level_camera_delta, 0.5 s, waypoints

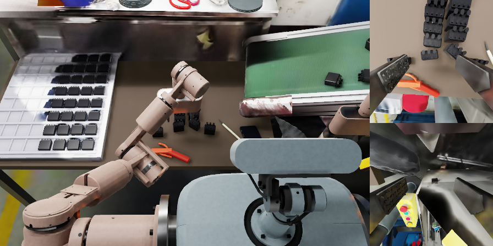R 559 931 565, 2 100 1, 100 -2 -3, 82. L -22 943 688, -2 98 20, 100 0 7, 82. Camera 1041, 0 82 57, 100 0 0

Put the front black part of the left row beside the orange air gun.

R500500500500500500500 L495525495500490500486
